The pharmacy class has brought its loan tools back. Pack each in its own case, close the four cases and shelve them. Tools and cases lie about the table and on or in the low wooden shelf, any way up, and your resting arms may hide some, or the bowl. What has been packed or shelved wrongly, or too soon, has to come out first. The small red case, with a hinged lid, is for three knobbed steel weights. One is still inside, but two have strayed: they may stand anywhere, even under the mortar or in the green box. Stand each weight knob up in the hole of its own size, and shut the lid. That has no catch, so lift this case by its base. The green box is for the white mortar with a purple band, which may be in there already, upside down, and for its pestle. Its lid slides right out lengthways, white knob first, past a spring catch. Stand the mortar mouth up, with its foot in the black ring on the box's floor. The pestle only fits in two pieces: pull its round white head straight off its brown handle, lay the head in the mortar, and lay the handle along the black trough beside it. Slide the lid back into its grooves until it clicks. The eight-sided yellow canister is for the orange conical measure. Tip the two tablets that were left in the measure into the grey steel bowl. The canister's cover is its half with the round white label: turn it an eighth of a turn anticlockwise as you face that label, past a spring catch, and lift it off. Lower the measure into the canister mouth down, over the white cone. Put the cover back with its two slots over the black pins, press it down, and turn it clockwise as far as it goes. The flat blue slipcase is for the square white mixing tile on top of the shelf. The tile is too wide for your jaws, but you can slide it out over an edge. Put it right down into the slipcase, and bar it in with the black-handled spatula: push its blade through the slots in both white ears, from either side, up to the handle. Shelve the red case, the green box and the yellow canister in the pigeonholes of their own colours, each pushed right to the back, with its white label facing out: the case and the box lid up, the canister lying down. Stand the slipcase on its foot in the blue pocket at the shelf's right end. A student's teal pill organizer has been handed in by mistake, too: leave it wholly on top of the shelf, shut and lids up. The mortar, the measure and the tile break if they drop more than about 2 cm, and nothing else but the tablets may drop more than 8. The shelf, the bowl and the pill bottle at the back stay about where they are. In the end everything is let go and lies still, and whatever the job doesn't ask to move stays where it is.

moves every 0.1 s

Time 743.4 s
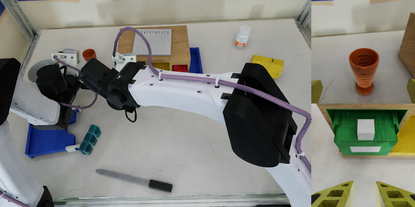C557 R475634355499571570600500501021 L432635382514521597599500485092

L492504517
L493502518
L499504517498502500500
L501506515498502500500
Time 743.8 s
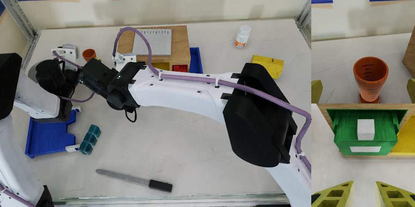C557 R475634355499571570600500501021 L431634388516519597599500483092

L503507513497502500500
L504508510497501501500
L505507511497501501500
L503506508
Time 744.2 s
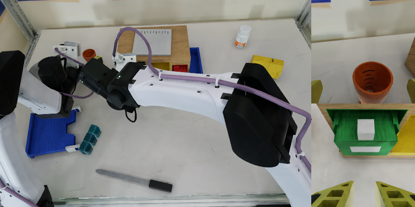C557 R475634355499571570600500501021 L431635391517519597598500482092

L505506507
L507505507498501500500
L509505508
L508505509498501500500
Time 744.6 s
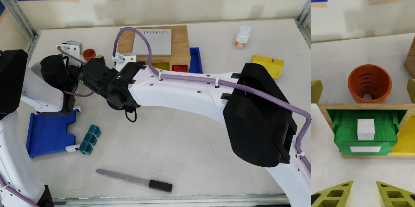C557 R475634355499571570600500501021 L433636393519519596598500481092

L506504506
L503504505
L502504502
L502504502
L502504502
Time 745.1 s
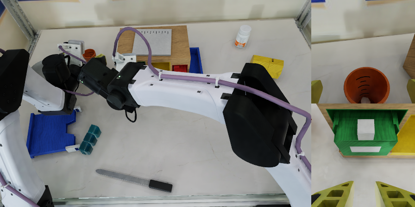C557 R475634355499571570600500501021 L434636394519519596598500481092

L502504502
L501503502
L500503502
L499502501
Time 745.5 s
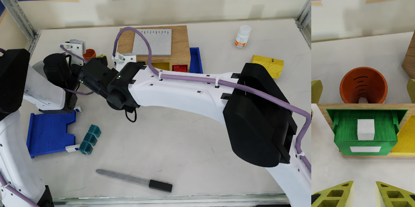C557 R475634355499571570600500501021 L434636394520521596598499480092

hold
hold
hold
hold
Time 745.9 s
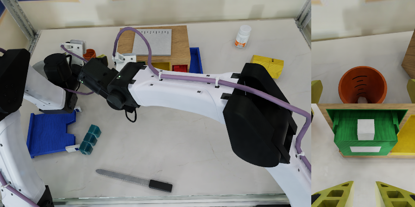C557 R475634355499571570600500501021 L435637394520521596598499480092

L499500500500500500460
L499500500500500500460
L499500500500500500460
L499499500500500500460
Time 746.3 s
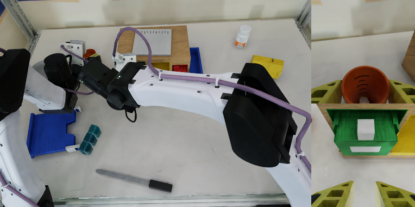C557 R475634355499571570600500501021 L435637394520521596598499480046

L499499500500500500460
L499500500500500500460
L499499500500500500460
L501487499499502501490
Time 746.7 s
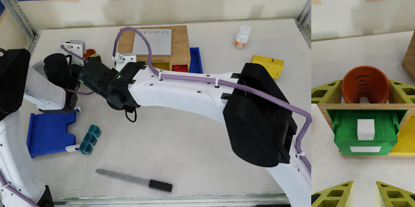C557 R475634355499571570600500501021 L435637394520521596598499480046

L502475498498503503490
L498467496492505508490
L494460493488506513490
L486454492486508516490
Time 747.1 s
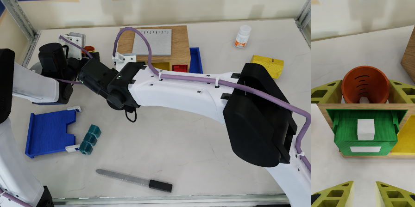C557 R475634355499571570600500501021 L434630394520532593597505478046

L478458489484509518490
L472471483481510519490
L470481477479511519490
L469487473479512518490
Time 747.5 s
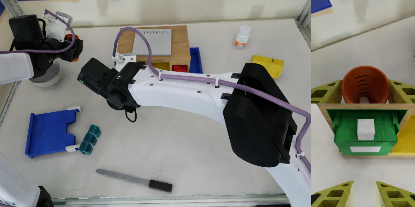C557 R475634355499571570600500501021 L424620394516546587595518473046

L468487471480513518490
L480488475487511512490
L480488475488511512490
L477488475488512513490
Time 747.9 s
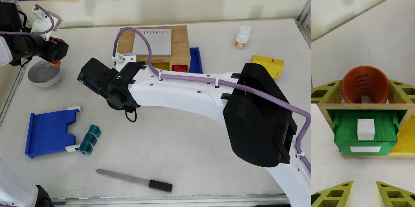C557 R475634355499571570600500501021 L413619389512565575588527462046

L481484481492510510490
L474487482492509512490
L473499479489510513490
L480501482490509510490
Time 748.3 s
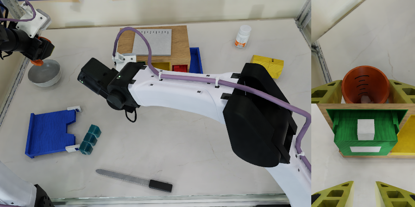C557 R475634355499571570600500501021 L403615385508571570581535454046

L474507484489508512490
L471516483487507514490
L477514485489505512490
L476516485489505513490
